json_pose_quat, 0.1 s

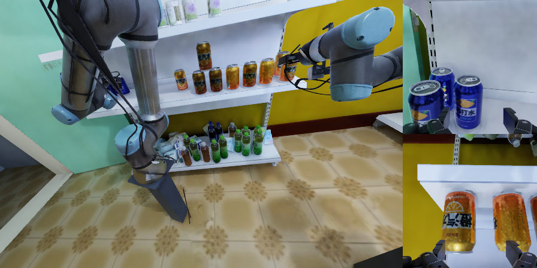R 481 -75 819, 88 30 -37, -33 95 0, 83. L 331 868 832, 84 44 -32, 46 -89 0, 74. Camera -261 41 997, 70 37 -61, 34 -92 -17
{"right": {"position": [0.481, -0.075, 0.819], "rotation": [0.552, -0.137, 0.818, 0.092], "gripper": 0.083}, "left": {"position": [0.331, 0.868, 0.832], "rotation": [0.140, -0.788, -0.192, -0.568], "gripper": 0.074}}

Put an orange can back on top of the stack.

{"right": {"position": [0.486, -0.083, 0.808], "rotation": [0.559, -0.136, 0.813, 0.094], "gripper": 0.084}, "left": {"position": [0.335, 0.854, 0.830], "rotation": [0.147, -0.786, -0.199, -0.566]}}
